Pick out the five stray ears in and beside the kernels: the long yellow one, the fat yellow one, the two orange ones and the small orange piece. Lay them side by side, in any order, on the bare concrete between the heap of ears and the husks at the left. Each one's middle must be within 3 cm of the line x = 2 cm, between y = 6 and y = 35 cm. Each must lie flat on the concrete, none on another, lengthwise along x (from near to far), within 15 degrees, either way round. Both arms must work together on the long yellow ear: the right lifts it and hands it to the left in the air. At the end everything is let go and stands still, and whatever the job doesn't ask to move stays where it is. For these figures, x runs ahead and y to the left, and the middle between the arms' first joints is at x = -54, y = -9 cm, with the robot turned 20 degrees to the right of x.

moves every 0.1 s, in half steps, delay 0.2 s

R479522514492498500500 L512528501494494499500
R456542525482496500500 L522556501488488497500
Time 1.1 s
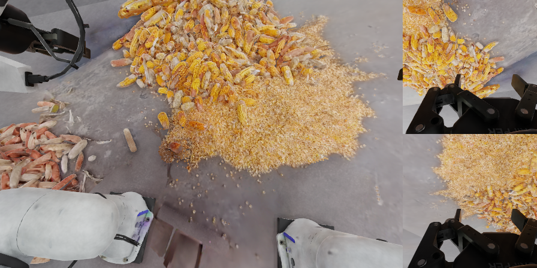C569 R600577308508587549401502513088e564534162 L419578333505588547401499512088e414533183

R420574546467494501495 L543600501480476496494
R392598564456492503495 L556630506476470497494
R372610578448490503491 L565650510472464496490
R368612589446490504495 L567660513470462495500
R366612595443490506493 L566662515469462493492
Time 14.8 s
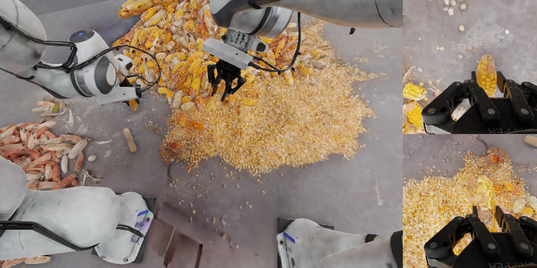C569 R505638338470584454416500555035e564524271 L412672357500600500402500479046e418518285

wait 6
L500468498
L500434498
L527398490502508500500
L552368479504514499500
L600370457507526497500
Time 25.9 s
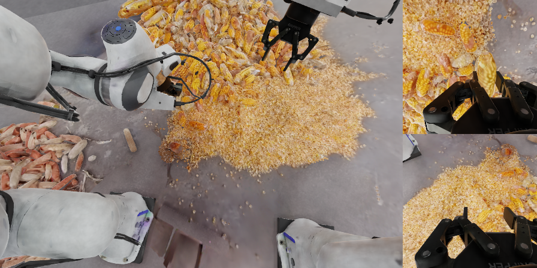C569 R547612348467583455418499558065e575519265 L454646348504598520400503506034e429508253

R513492495501492496500 L369560538487460503490
R513492495501492496500 L394572536487468503490
R511490496501492496500 L435592527489482502490
R506492499 L465608519491492502490
R502494500 L489608514
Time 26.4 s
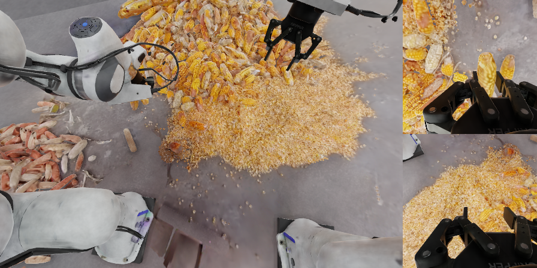C569 R549612348469584454417500555065e576519265 L430653354498599516402501480034e425509262

L498602510
L503584507
L503568507
L501552504
L499540504
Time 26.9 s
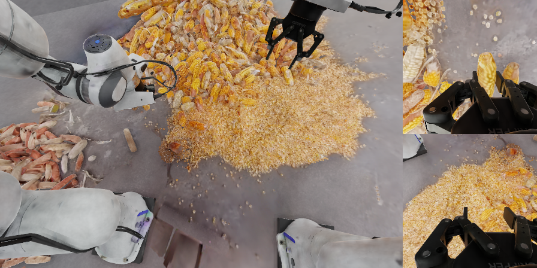C569 R549611348471584454416500554065e576519264 L428667355497599514403501478034e422514277

L500530502
L500524500
L500520500
L500518500
L500518500
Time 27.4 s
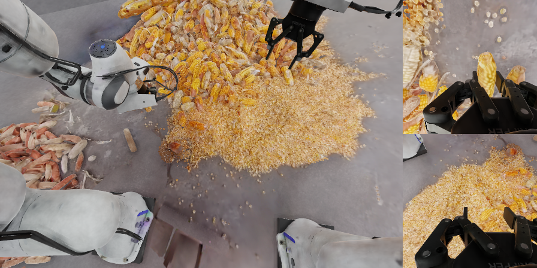C569 R549611348471584454416500554065e575519264 L428670355497599514403500477034e422516281

L500518498
L500518498
L500514500
L498508502
hold
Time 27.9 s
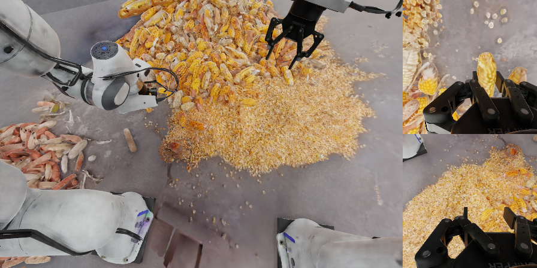C569 R549611348471584454416500554065e575519264 L428672355497599513402500479034e422517282

hold
hold
L498500502500500500514
L498500502500500500511
L498500502500500500511
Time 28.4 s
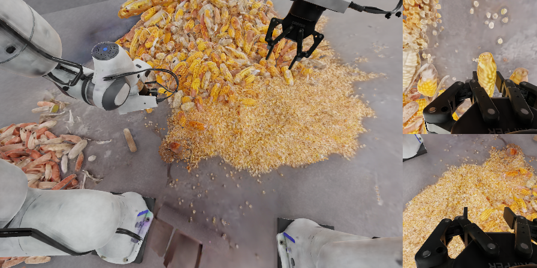C569 R549611348471584454416500554065e575519264 L428672355497599513402500479034e422517283

L498500500500500500506
hold
L501500496
L503498497
L503498497
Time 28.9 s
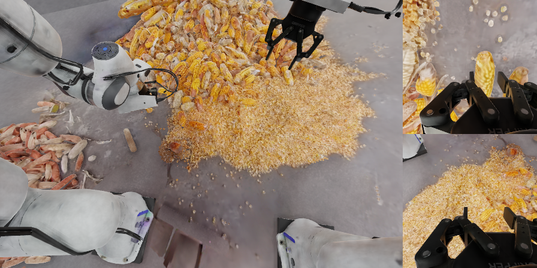C569 R549611348471584454416500554065e575519265 L428673356497599513402500479045e422517283

L503498497
L503498497
L503498497
L503470497
L503444497
L508412481497494497500
L513388462493490496500
L531396417481474492505
L552414378472460486505
L568438351467450480509
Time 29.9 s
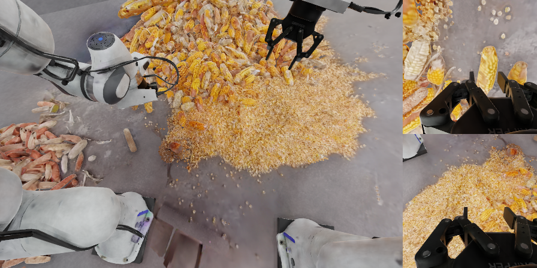C569 R549611348471584454416500554065e575519265 L431663355500599511404503472045e423514274

L578456341464446478500
L584466340464442476508
L588468343464440476500
L589468350466440476508
L587468355466442476500
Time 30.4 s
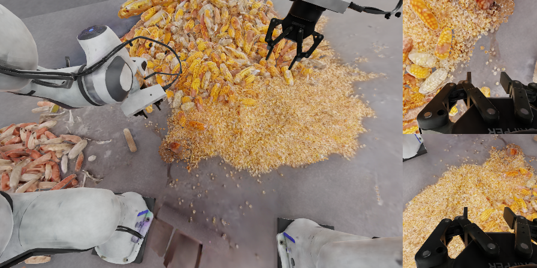C569 R549611348471584454416500554065e575519265 L445656330513599490420505440058e427508255

L574468377472452479505
L564470395478460481500
L544474432487474487500
L530476457494484490500
L522480476498492491500
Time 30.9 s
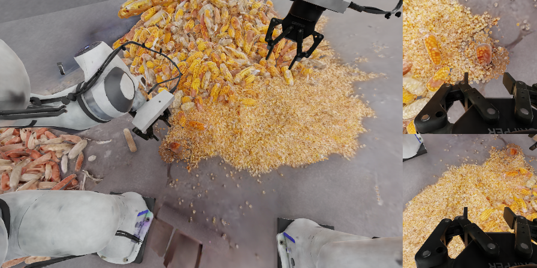C569 R549611348471584454416500554065e575519265 L456654310528594479442499419063e429507244

L520480484500496492500
L521482486500498492500
L520482486499498494500
L517484487
L510488492
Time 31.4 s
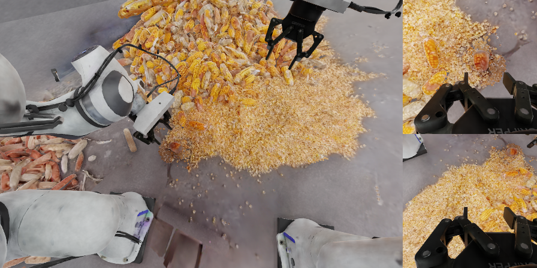C569 R549611348471584454416500554065e575519265 L457653308530593479445499417063e429507240

L503492495
hold
hold
hold
L500504502
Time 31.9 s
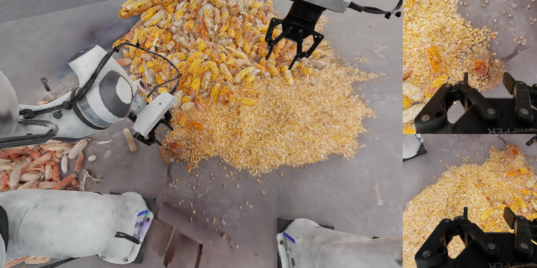C569 R549611348471584454416500554065e575519265 L459651307531593480445500417063e428507237

L502504502
L502504502
L502504502
L502504502
L502504502
L502504502
L513526497498504500500
L525550491498508500500
L534576487498512500500
L540596484500516500500
L534592485500514502500
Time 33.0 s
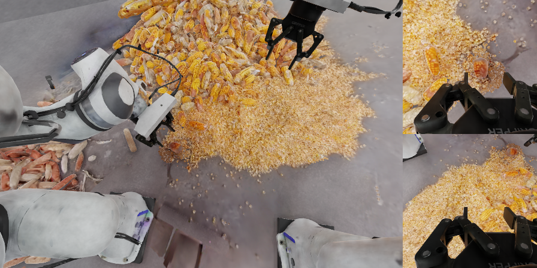C569 R549611348471584454416500554065e575519265 L461654305532592479444501417063e429507241

L529582490500510502500
L523564497500508502500
L522552503
L517538506
L513530505
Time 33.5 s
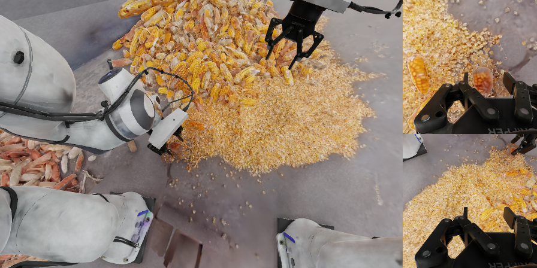C569 R549611348471584454416500554065e575519265 L466668301530592476440499420063e432509257

L509520506
L507512508
L505508507
L504506509
L505506507
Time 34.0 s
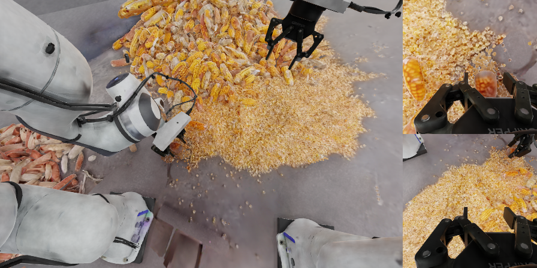C569 R549611348471584454416500554065e575519265 L467671301530592475439498421063e433510263

L505506507
L505504505504502501460
L503504505502502500460
L502502502500500500460
L500502502500500500460
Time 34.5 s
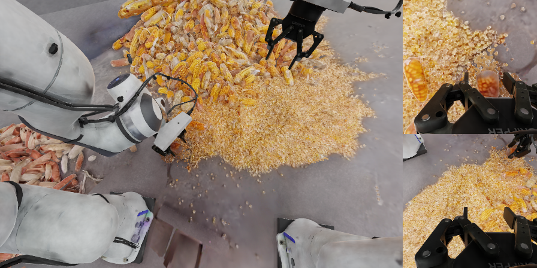C569 R549611348471584454416500554065e575519265 L467671302529593477438500421046e434510264

L498500502500500500461
L498500502500500500461
L498500502500500500461
hold
hold
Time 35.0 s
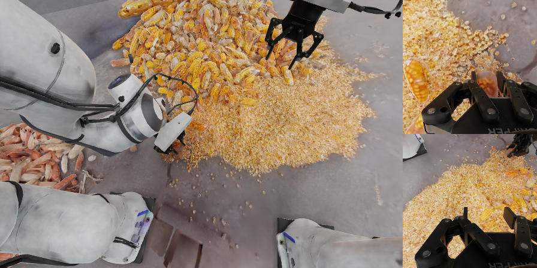C569 R549611348471584454416500554065e575519265 L468672302529593477438500421039e433510263

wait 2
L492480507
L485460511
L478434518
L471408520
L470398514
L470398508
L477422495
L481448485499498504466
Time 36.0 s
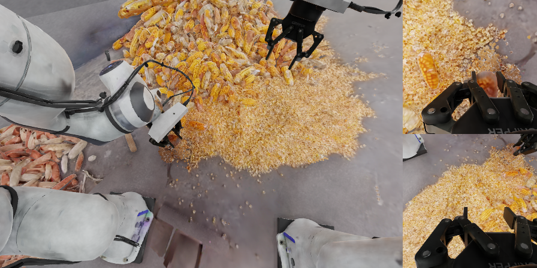C569 R549611348471584454416500554065e575519265 L465662308531592477438501422033e431508256

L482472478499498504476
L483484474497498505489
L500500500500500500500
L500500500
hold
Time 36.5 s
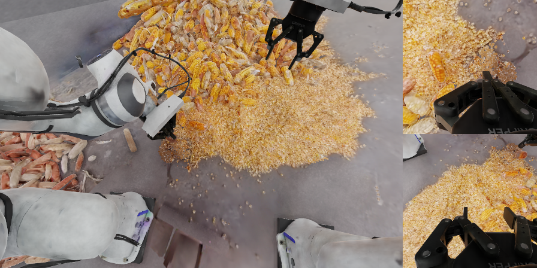C569 R549611348471584454416500554065e575519265 L464657308531592478438502422000e429507248

hold
L485492519506504510534
L470484534512506519534
L457476548517508526540
L453470553518506529540
L467472538516504520536
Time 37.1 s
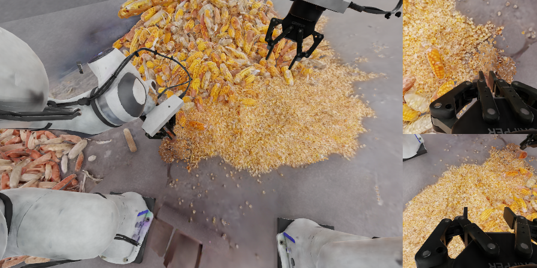C569 R549611348471584454416500554065e575519265 L461657312524595480435501424027e429507248

L479476522512502513523
L488484508507500508511
L491488502505498505500
L492490500505498505500
L492490500503498505500
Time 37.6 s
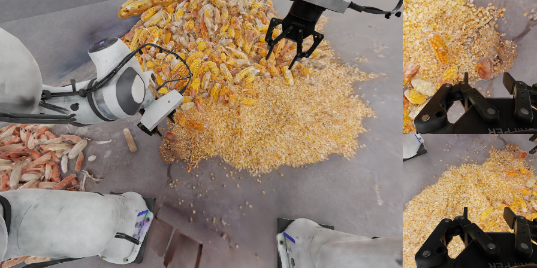C569 R549611348471584454416500554065e575519265 L457655316518597485433501425063e430507246

L492490498503500505500
L493492496
L495496495
L497498495
L499500496
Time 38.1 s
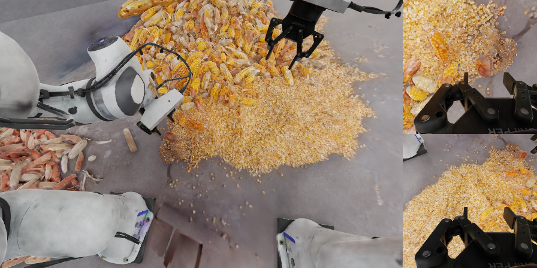C569 R549611348471584454416500554065e575519265 L457653317516598487434501425063e430507244

hold
hold
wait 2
L506532493498490500500
L511564488498480500500
L516586485498474500500
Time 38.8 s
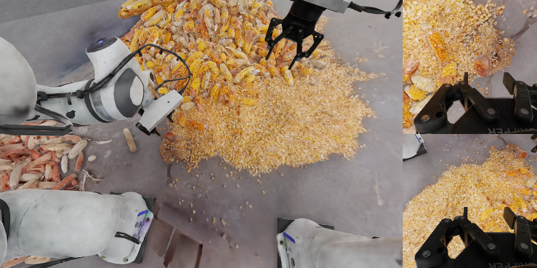C569 R549611348471584454416500554065e575519265 L456653316515598487434500425063e430507245

L520600486498472498500
L523596489498480498500
L524588493497488497500
L521570497498494498500
L518554502
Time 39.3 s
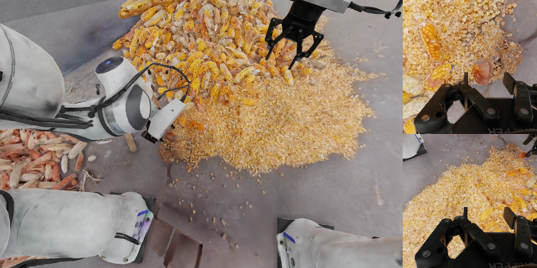C569 R549611348471584454416500554065e575519265 L457666313516598489445500417063e431508255

L517536508
L514524509
L512516509
L510514508
L511514507
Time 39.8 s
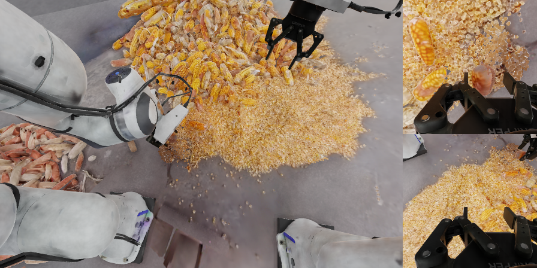C569 R549611348471584454416500554065e575519265 L458671312516598488446499416063e432510263

L509514506
L507512504498500498460
L503508503498500500460
L500504502498500500460
L497500503500500500460
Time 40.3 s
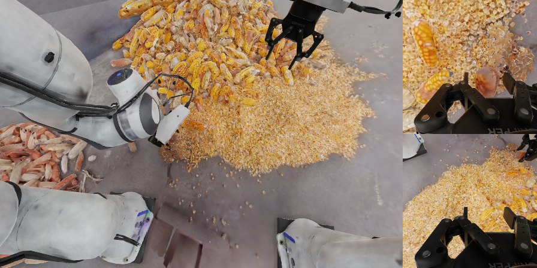C569 R549611348471584454416500554065e575519265 L460672313518598489445500416046e433510266

L496498501500500500463
L495498503500500500463
L496498501500500500463
L496498501
L496498501
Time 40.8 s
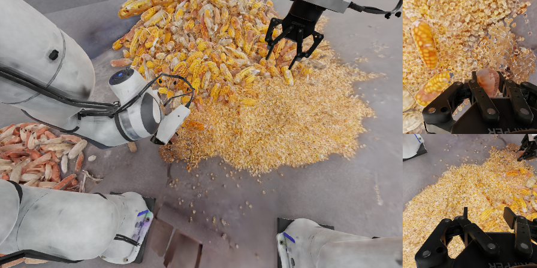C569 R549611348471584454416500554065e575519265 L460673313518598488445500416037e433511267

L496498501
L496498501
L493476503
L493456503
L489428504
L485402503
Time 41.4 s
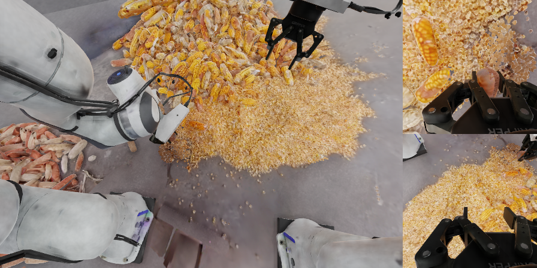C569 R549611348471584454416500554065e575519265 L459672314518598489445500416037e432510264

L481394502
L480396498
L479424491
L481452484501496506490
L482476480501498506490
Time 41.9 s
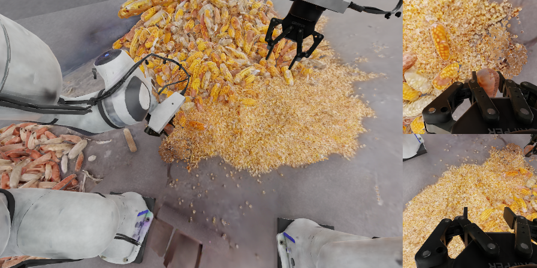C569 R549611348471584454416500554065e575519265 L458658318520597489445502417037e430508253

L484490478499498506490
L486492479497498505490
L488492481499498506490
L489490485
L492490490
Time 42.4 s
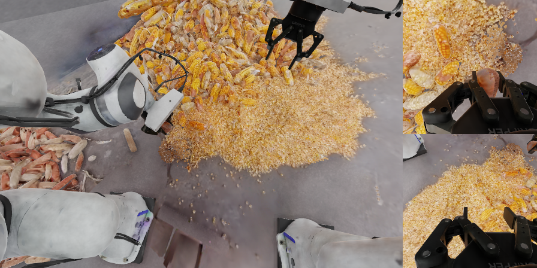C569 R549611348471584454416500554065e575519265 L457657316519598488445501416037e430507246

L495490495
L498494498
hold
hold
L502504500
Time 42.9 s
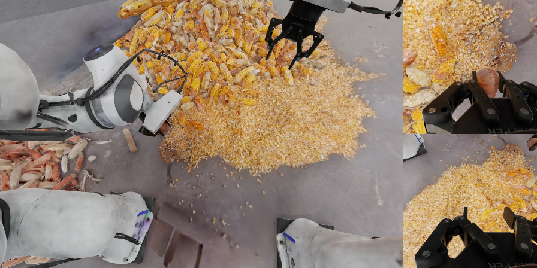C569 R549611348471584454416500554065e575519265 L456655315517598490446501416037e429507243

L502504502
L502504502
L502504502
L502504502
L502504502
L502504502
L478504518498510500490
L452504532498520500490
L414504557498534498490
L387504575497544495490
L370506588497550495490
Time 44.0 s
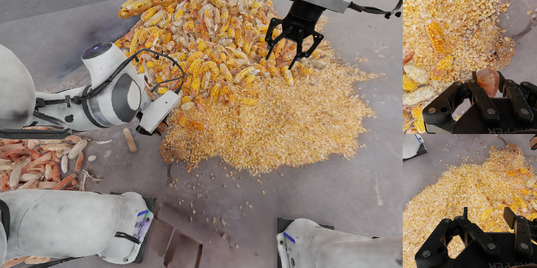C569 R549611348471584454416500554065e575519265 L450655317515598489439500421037e428507245

L364508595495554495490
L366512597495556497490
L368512598495558497490
L368514598495558497490
L365514599495558495490
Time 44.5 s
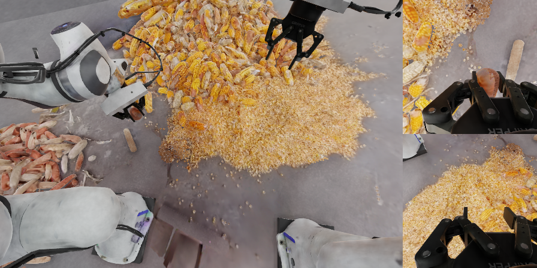C569 R549611348471584454416500554065e575519265 L423654332510598484417499445037e423508257

L377522592497556495490
L390532582497554497490
L425558561497538497490
L456578543497522497490
L481586529497512497490
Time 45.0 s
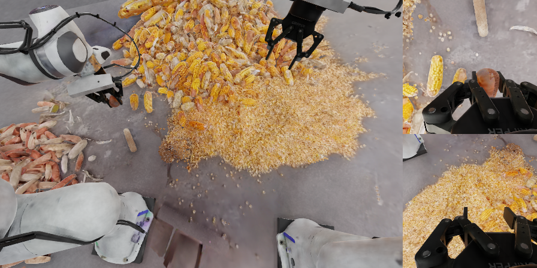C569 R549611348471584454416500554065e575519265 L399656347504598481403499474037e417513273

L493584523500508498490
L496572520502506498490
L496558518502506498490
L497542516504506499490
L497532516504506501490
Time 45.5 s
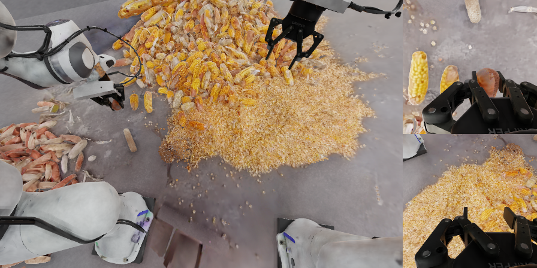C569 R549611348471584454416500554065e575519265 L398670348505597478403500477037e413518284

L495520515504506501490
L495514513504504501490
L497510514
L497508514
L497508514
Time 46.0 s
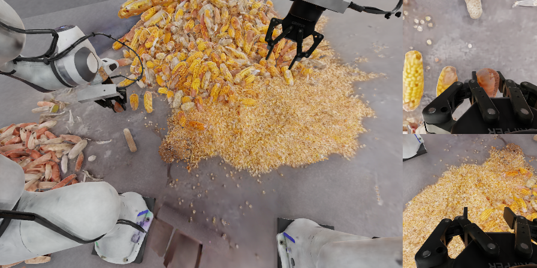C569 R549611348471584454416500554065e575519265 L398673348505597478403500477037e412520287

L497510514
L497510512
L498508508
L501506504
hold
hold
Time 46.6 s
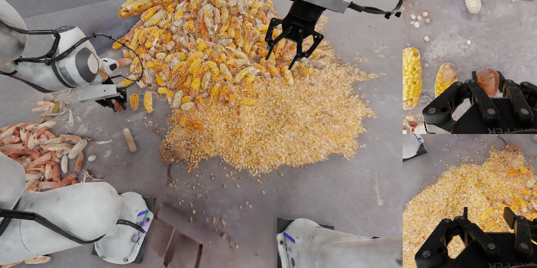C569 R549611348471584454416500554065e575519265 L397674350504598479402500479037e412521288

hold
hold
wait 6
L502496498500500498514
L502496498500500498511
L502496498500500498511
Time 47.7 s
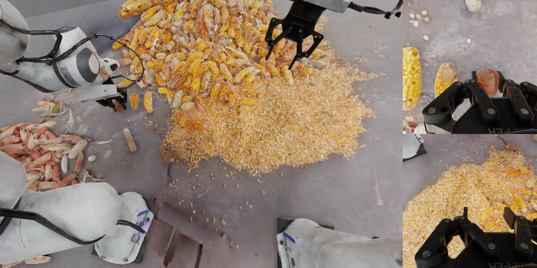C569 R549611348471584454416500554065e575519265 L397674350504598479402500479037e412521288

L500496498500500498507
hold
hold
hold
hold
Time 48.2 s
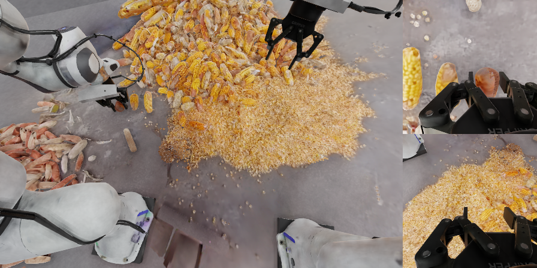C569 R549611348471584454416500554065e575519265 L397674350505598480402500479048e412521288

hold
hold
L503500497
L505470497
L505438497
